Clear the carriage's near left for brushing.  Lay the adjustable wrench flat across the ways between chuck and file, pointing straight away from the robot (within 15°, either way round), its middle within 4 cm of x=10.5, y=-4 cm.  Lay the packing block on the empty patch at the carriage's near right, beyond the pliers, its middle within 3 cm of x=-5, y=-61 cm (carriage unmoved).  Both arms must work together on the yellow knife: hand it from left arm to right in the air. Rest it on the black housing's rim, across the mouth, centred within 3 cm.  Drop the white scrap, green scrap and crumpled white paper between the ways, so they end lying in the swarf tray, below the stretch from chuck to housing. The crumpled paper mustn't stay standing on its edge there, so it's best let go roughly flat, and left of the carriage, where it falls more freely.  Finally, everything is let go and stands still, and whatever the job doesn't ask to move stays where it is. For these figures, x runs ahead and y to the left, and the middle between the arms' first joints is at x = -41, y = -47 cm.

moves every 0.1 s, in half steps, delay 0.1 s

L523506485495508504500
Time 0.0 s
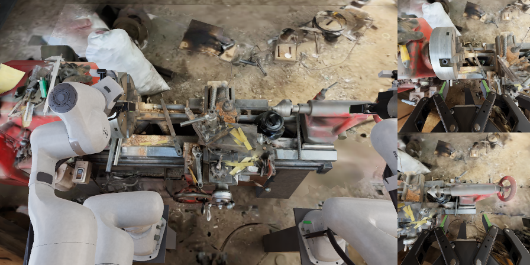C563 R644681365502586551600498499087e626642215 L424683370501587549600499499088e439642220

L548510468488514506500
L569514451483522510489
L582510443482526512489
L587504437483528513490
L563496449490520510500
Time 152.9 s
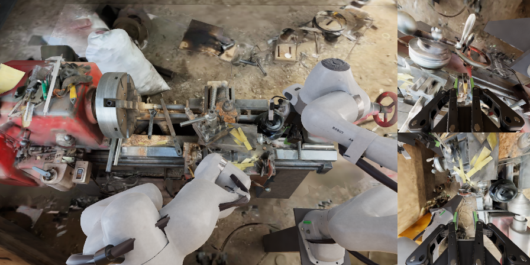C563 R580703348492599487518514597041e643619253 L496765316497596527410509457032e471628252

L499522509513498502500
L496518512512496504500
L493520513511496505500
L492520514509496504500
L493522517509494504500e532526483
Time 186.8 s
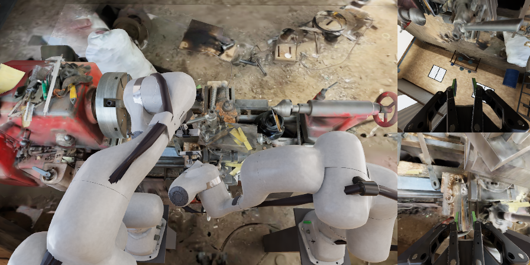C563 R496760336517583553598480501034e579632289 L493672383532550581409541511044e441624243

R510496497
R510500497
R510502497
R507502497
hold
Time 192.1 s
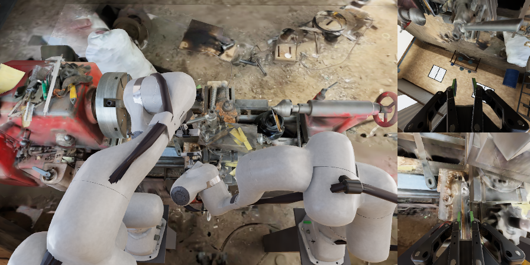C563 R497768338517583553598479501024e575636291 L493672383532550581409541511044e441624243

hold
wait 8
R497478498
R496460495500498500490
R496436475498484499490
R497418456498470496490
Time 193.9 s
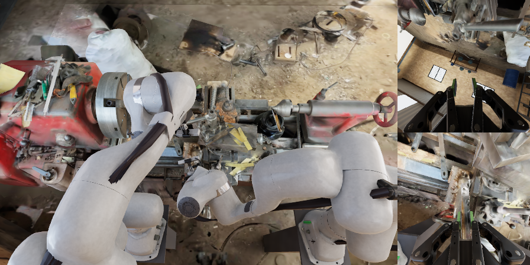C563 R497754326506584554594477525024e587626286 L493672383532550581409541511044e441624243

R559418431486440500490
R573418442483448500490
R582420448480456500490
R583424453480462500490
R579428458479464502490
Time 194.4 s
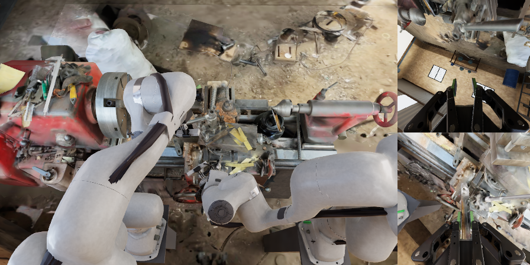C563 R508744315492589545582480554024e608617280 L493672383532550581409541511044e441624243

R577430461478466504490
R574432465478468504490
R551442473484476506490
R551442473484476506490
R555444471481474506490
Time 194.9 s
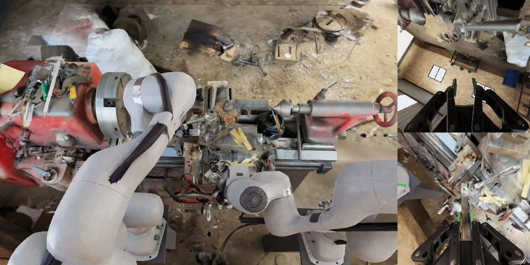C563 R525736309487594532571486569024e633614274 L493672383532550581409541511044e441624243

R564442472478472504490
R551446477482476504490
R556446483483476503490
R561446487482474502490
R570446491479472502490
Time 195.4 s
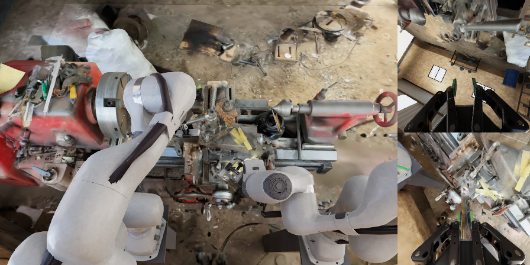C563 R537732308486597522563491577024e650617274 L493672383532550581409541511044e441624243

R550450492482478504490e610544500
R551452497484478506490e608550496
R556454503484476506490
R569456517483474503490
R552458517485480507490
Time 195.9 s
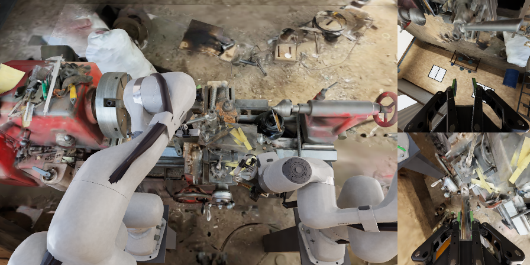C563 R551729308488599512553496585024e667624274 L493672383532550581409541511044e441624243

R551460524487482508490
R554462531490480507490
R564466541489478505490
R547466538493482507490
R548468546495484507490
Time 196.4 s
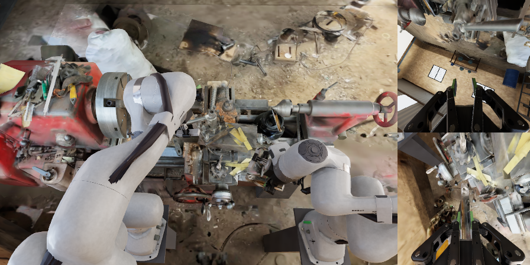C563 R566728313490600502544503590024e680633270 L493672383532550581409541511044e441624243

R550470553497484508490
R562474561497482505490
R546474553498486506490
R549474555497486508490
R553476557498486506490
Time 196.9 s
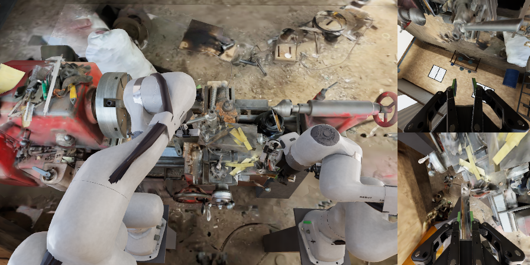C563 R576729320492600499539505592024e685638266 L493672383532550581409541511044e441624243

R564480565498484506490
R548478556498488506490
R551478559500488507490
R555478564500488507490
R567482572500488507490
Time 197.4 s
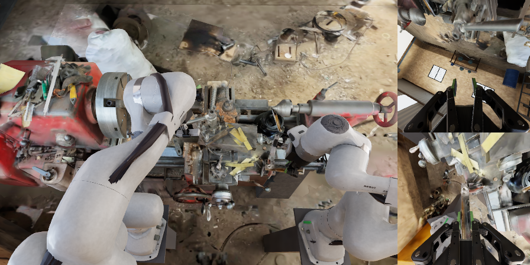C563 R588731328493600496532506594024e688641261 L493672383532550581409541511044e441624243

R553478563500490507490
R556480567500492507490
R560482570501492506490
R570488577501494506490e510512497
R557486568501494506490e510512503
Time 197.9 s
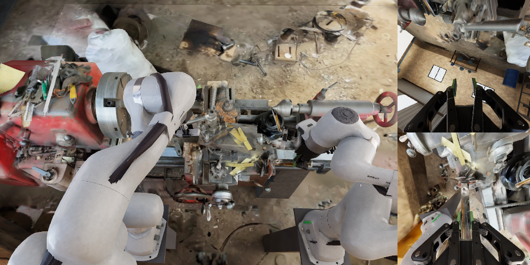C563 R599734336492600495529508595024e688643257 L493672383532550581409541511044e441624243

R562492569501498506490
R563498570503498507490
R573506577503500507490
R562502569503500507490
R560510575504502508490
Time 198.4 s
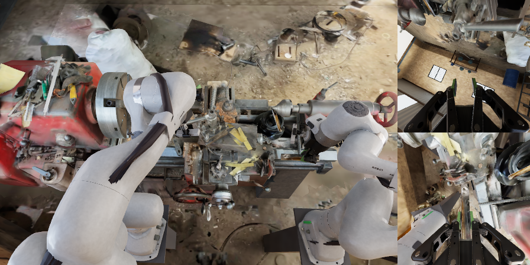C563 R610738343489599494529509595024e690645256 L493672383532550581409541511044e441624243

R560520582509502509490
R567532589510504510490
R557526578507504507490
R538534581510498510490
R516542588516490512490
